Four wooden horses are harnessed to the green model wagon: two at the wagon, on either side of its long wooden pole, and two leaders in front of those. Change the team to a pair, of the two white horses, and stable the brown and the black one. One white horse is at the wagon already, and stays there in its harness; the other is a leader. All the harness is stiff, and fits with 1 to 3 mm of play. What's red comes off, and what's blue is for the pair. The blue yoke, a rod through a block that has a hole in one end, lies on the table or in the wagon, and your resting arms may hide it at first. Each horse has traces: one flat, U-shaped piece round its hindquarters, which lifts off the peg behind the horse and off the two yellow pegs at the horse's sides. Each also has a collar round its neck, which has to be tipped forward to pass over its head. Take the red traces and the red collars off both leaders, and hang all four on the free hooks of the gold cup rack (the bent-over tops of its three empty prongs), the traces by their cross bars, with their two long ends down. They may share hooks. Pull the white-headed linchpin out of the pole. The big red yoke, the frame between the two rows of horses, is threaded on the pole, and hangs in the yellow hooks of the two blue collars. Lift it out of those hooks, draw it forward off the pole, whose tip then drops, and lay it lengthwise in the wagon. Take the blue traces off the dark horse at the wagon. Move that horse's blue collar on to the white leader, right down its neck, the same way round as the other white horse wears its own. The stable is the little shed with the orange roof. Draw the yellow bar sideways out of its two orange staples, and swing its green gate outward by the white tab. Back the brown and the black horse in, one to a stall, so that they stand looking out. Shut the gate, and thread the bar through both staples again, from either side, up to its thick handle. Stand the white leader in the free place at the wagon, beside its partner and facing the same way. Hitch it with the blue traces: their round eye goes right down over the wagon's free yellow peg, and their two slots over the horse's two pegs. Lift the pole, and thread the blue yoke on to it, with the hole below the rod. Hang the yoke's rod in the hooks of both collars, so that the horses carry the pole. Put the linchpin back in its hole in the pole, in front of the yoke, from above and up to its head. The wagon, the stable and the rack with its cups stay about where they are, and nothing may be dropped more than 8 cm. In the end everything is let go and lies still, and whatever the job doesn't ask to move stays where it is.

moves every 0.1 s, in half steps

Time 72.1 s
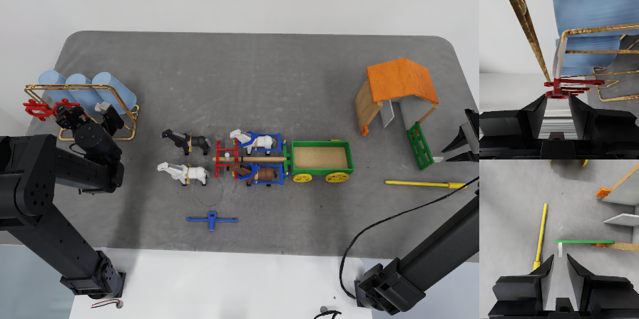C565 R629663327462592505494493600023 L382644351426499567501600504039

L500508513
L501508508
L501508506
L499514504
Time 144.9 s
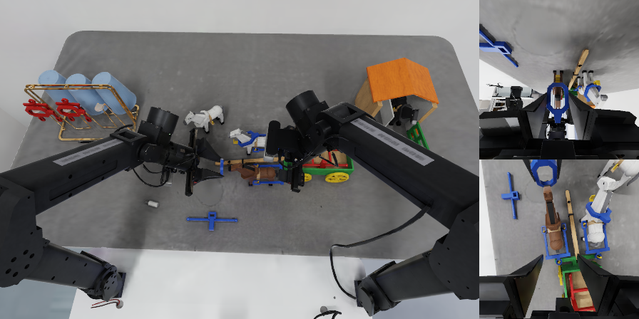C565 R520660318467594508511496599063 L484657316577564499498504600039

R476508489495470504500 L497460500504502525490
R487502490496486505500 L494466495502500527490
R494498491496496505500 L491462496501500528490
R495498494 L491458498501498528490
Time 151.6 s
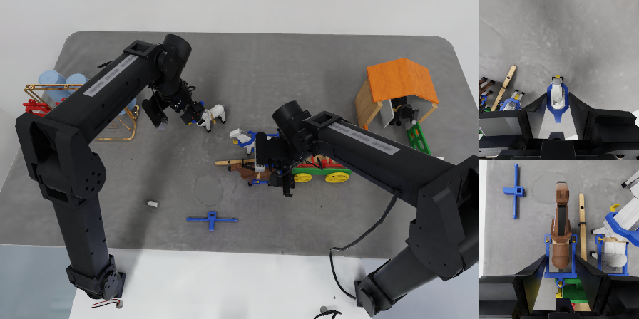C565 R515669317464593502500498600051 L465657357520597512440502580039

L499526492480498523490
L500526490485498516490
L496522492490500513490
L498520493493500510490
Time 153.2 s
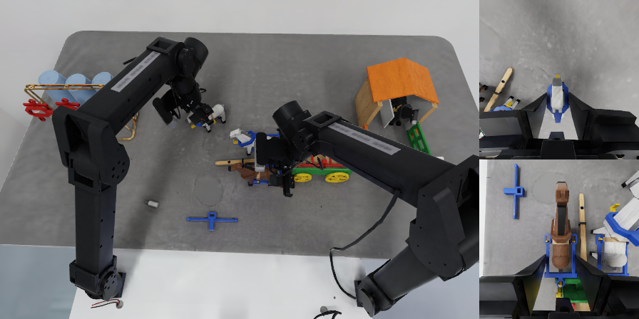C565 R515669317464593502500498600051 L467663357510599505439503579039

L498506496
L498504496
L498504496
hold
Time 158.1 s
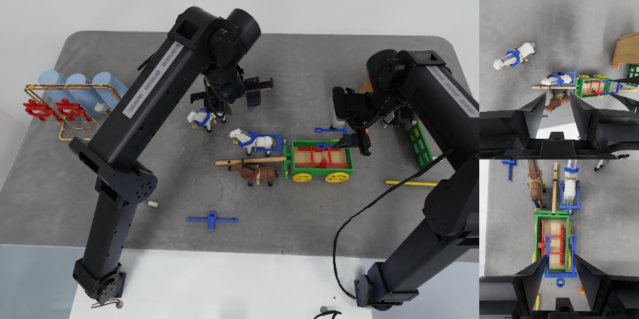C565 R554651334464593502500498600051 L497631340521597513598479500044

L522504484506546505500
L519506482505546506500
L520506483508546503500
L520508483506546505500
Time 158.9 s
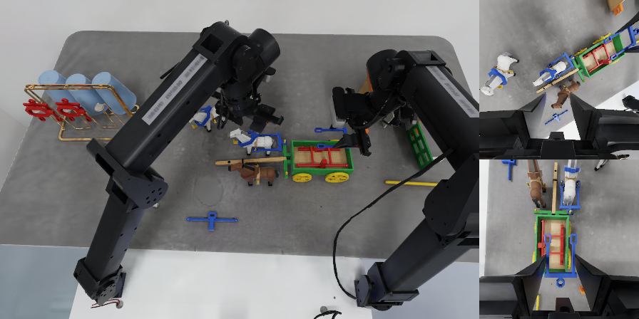C565 R554651334464593502500498600051 L502637332516599505583489446044

L522514484507546500500
L522510484507546498500
L523512482508546496500
L523514482509546494500
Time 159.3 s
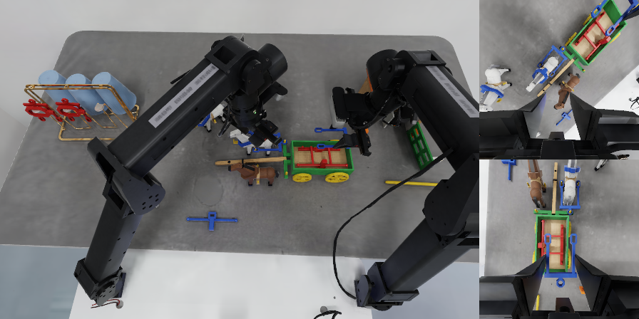C565 R554651334464593502500498600051 L504642328514599502565492424044

L524516481510546493500
L526516482512546491500
L526520482512546491500
L524522481512546491500
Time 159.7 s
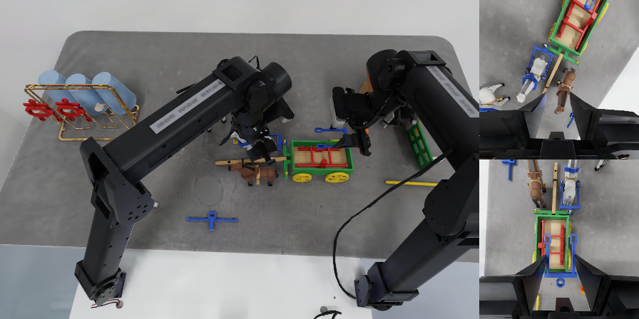C565 R554651334464593502500498600051 L506648323514599502541496409044

L524526481512544491500
L522524484510538490500
L520514490508530489500
L518510493507522490500
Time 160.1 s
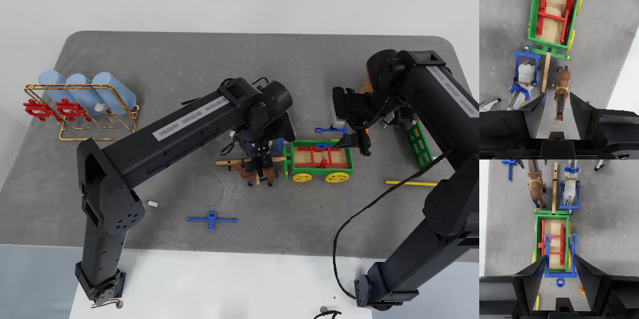C565 R554651334464593502500498600051 L507654319516599502520499402044

L519508492504518491500
L519506492504516491500
L515504494504514491500
L515502496504512491500
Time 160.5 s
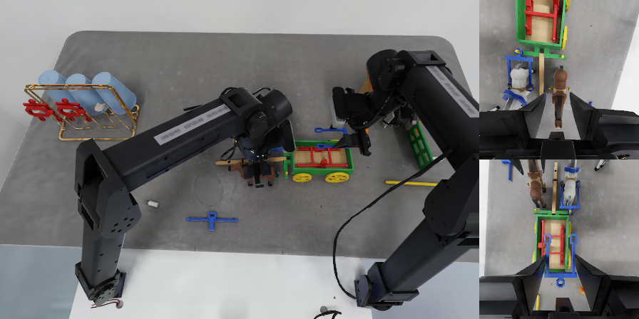C565 R554651334464593502500498600051 L507658317516599502511501401044

L516502495503512492500
L515502494503510492500
L514498495503508492500
L513494500502504491500
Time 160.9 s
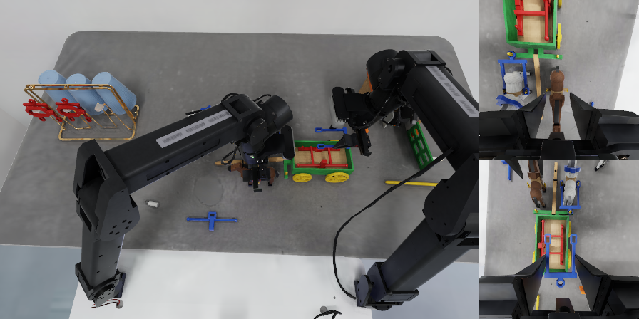C565 R554651334464593502500498600051 L508660316517599502505501400044

L513490502502502491500
L513490502500502493500
L512488501500502493500
L512488501500500493500
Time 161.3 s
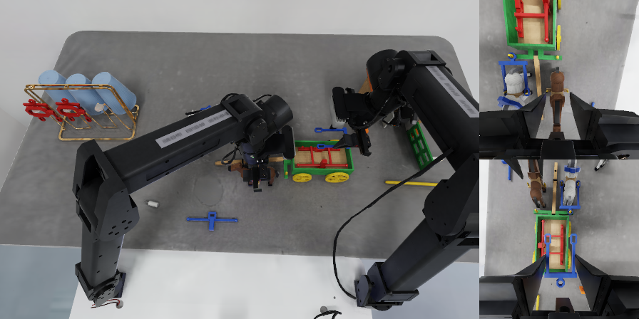C565 R554651334464593502500498600051 L508659316518598502504502400044

L509492502500500493500
L506494502
L503498502
hold
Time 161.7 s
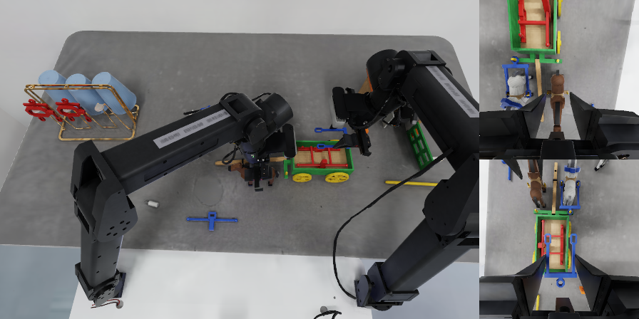C565 R554651334464593502500498600051 L509658316520598503504502400044

hold
L504516501
L507526500
L510530500
L508526499
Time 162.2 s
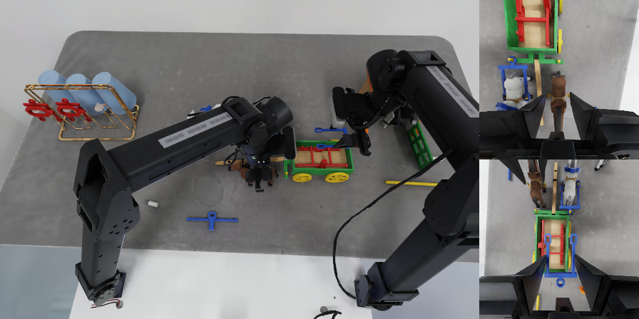C565 R554651334464593502500498600051 L510662317521598503504502400044

L508522499
L506520499
L505520496
L505518496
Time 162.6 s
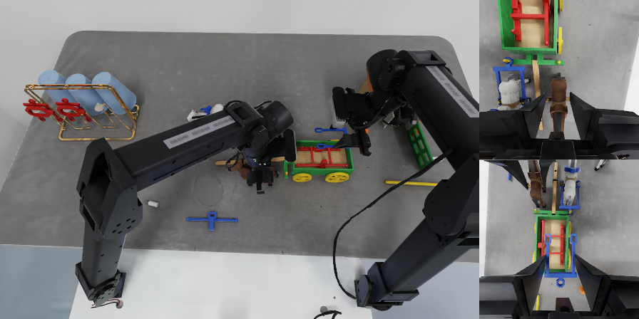C565 R554651334464593502500498600051 L511665317521598503504502400044

L504516498
L504514498
L504512498
L502512497
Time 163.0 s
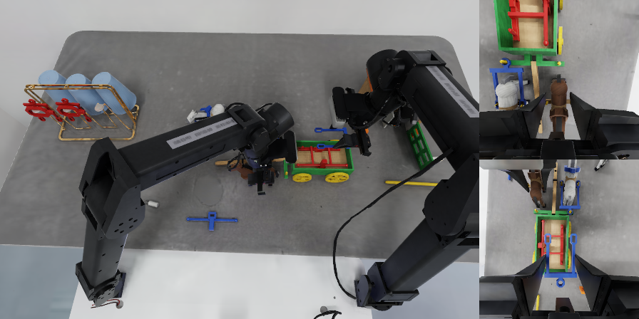C565 R554651334464593502500498600051 L511666317521598503504502400044

L501510498
L501506498
L501506498499500502473
L501504498499500502473
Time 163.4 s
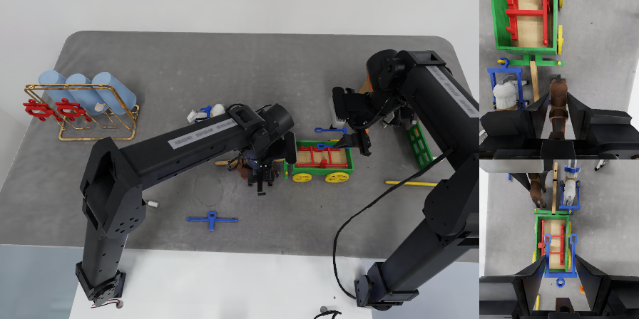C565 R554651334464593502500498600051 L511667317521598503504502400030

L500504497499500502485
L500502497500500500490
L501502498500500500490
L501502498500500500490
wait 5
L498488499
L498474499
L499470494499496502490
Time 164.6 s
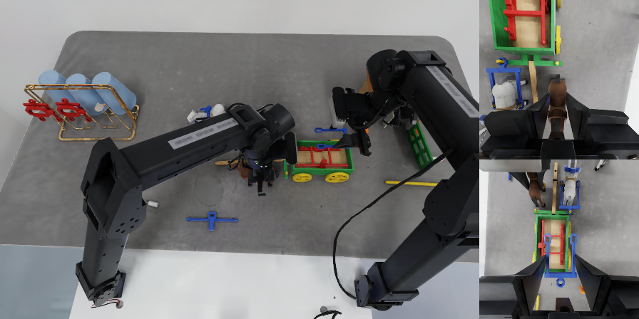C565 R554651334464593502500498600051 L511666316520598502504501400028

L503472492500492500490
L510478473502478501490
L518482456500464503490
L531486448500456500490
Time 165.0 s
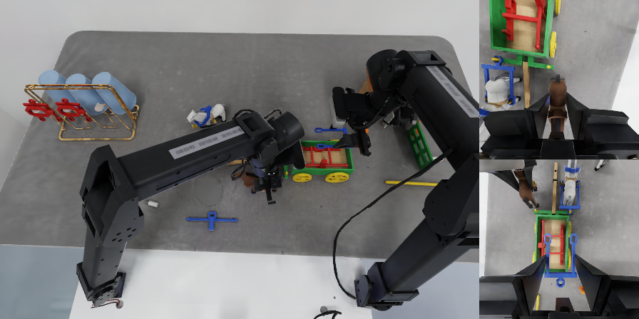C565 R554651334464593502500498600051 L514664309517598504518501402028

L539490452500452500490
L550490460501450498490
L559490465501452498490
L540492480501466498490
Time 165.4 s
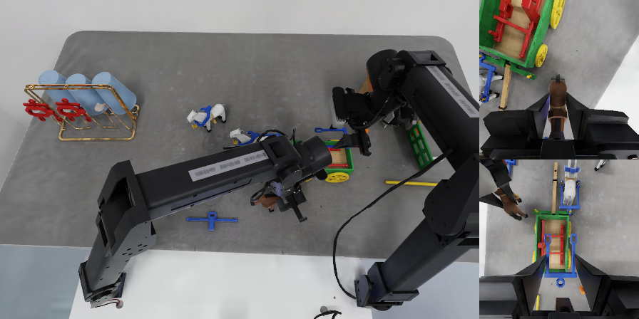C565 R554651334464593502500498600051 L524664299516598507543500410028

L540492483503468500490
L550492487504466498490
L554494481504468498490
L546494485501474498490
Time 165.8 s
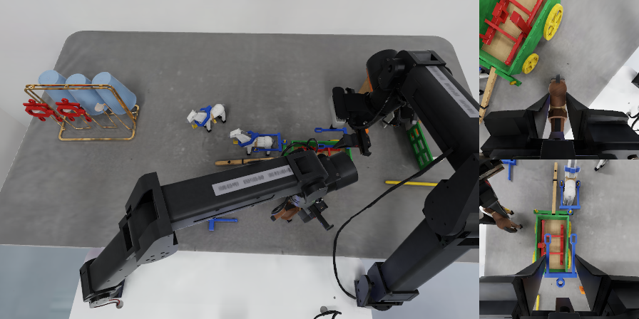C565 R554651334464593502500498600051 L534664295515598511558500419028

L535492496503476500490
L527492500503480500490
L520494500503486500490
L517494500503488500490
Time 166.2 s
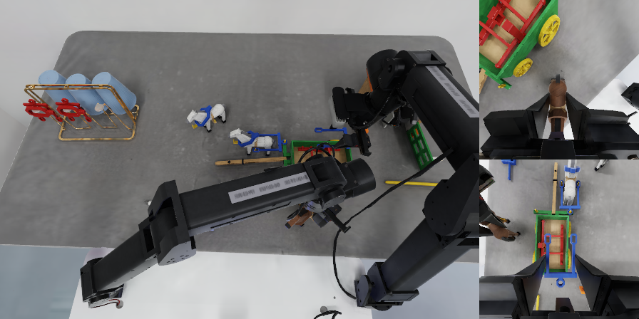C565 R554651334464593502500498600051 L540664293514598512566499425028

L515494504506490499490
L512492504506492499490
L512492504506492499490
L512492504503492500490
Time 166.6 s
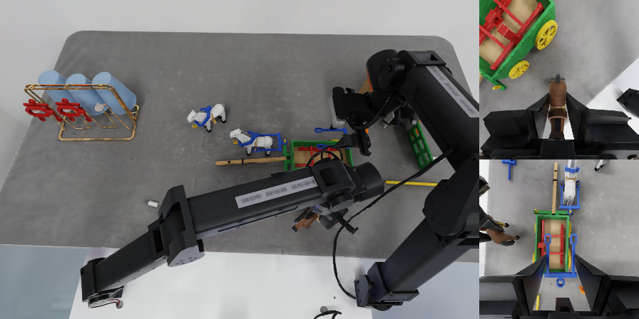C565 R554651334464593502500498600051 L543664292515598513569500428028

L511494506503492500490
L504494505503494500490
L500494507
L500492507
